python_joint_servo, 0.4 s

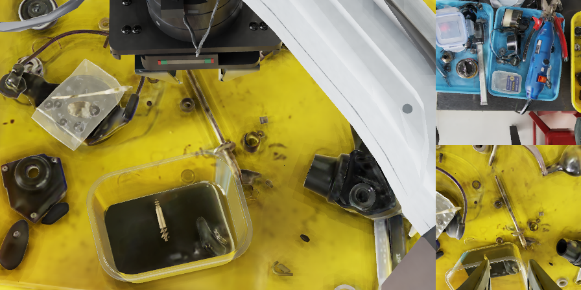R joints 40 142 145 -93 0 36, 359 -13 108, -2 -1 -100, 7 -100 1, 29. L joints 12 78 99 -85 6 12, 276 351 304, 46 -2 -89, -2 -100 1, 98. Camera 55 -42 764, 35 2 -94, 4 -100 -1
right.servo_j([0.690, 2.484, 2.522, -1.631, -0.001, 0.622])
right.gripper.move(0.029)
left.servo_j([0.216, 1.360, 1.731, -1.479, 0.113, 0.206])
left.gripper.move(0.098)

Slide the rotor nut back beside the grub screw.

finish()
